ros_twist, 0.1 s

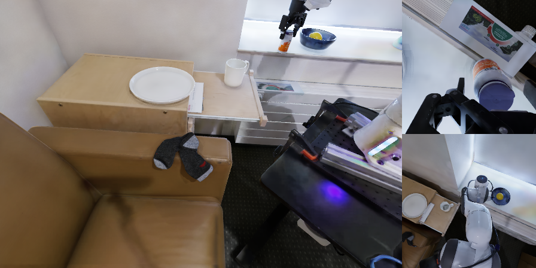R 539 -389 75, -2 1 -100, 22 98 0, 83. Camera 107 628 417, 48 -50 -72, -68 -73 5

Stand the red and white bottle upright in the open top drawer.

twist: {linear: {x: -0.006, y: -0.003, z: -0.001}, angular: {x: 0.00, y: 0.00, z: 0.00}}
gripper: {position: 0.082}
